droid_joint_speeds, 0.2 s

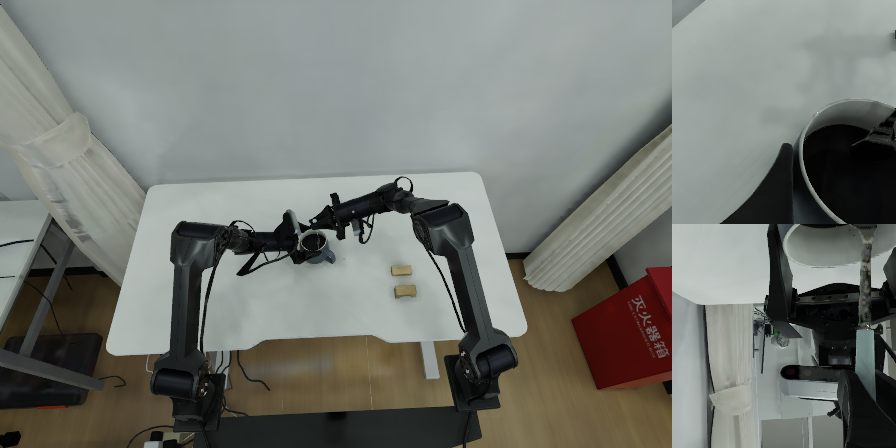R joints 16 144 -95 81 66 51, 411 33 181, -8 92 -39, -100 -7 3, 11. L joints -10 143 -73 77 -52 -26, 414 47 80, 23 -84 -49, -96 -27 2, 84. Camera -144 -4 1079, 52 -2 -85, -6 -100 -1

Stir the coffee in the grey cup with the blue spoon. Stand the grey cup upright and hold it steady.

[-0.01, 0.10, -0.02, 0.04, 0.00, -0.11, 1.00, 0.00, -0.01, 0.00, 0.00, 0.00, -0.01, 0.30]
